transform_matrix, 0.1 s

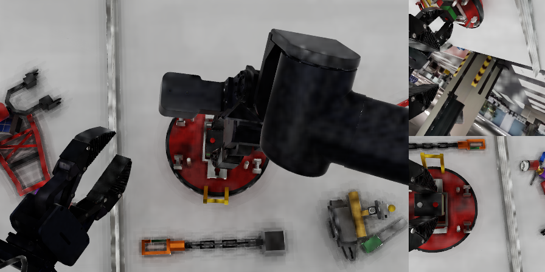R 442 -33 118, 2 25 -97, 99 -14 -1, 34. L 408 113 252, 78 -57 -26, 47 25 85, 50. Camera 203 11 1071, 25 -2 -97, -8 -100 0
right matrix: 0.137 0.990 0.023 0.442 0.958 -0.139 0.250 -0.033 0.251 -0.012 -0.968 0.118; gripper: 0.034
left matrix: 0.418 0.470 0.777 0.408 0.780 0.253 -0.572 0.113 -0.466 0.846 -0.261 0.252; gripper: 0.050

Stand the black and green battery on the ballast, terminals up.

right matrix: 0.137 0.990 0.020 0.440 0.959 -0.138 0.247 -0.033 0.248 -0.015 -0.969 0.110; gripper: 0.000
left matrix: 0.418 0.471 0.777 0.408 0.780 0.253 -0.573 0.113 -0.466 0.845 -0.262 0.252; gripper: 0.051
